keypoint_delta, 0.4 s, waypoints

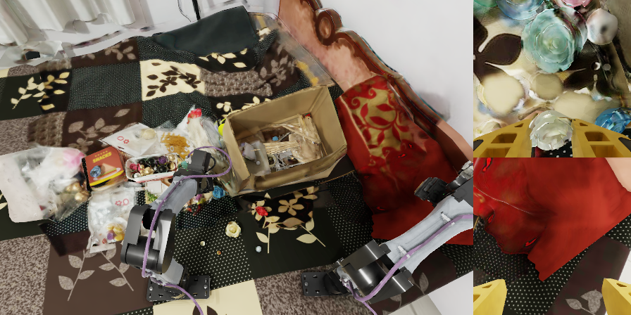R 538 697 287, 35 86 38, 72 1 -69, 69. L -154 914 444, -7 92 39, 99 1 17, 24. Camera 951, -2 85 53, 100 2 0

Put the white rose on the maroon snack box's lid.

R500500500504500496498499502 L490493492499500496508500500
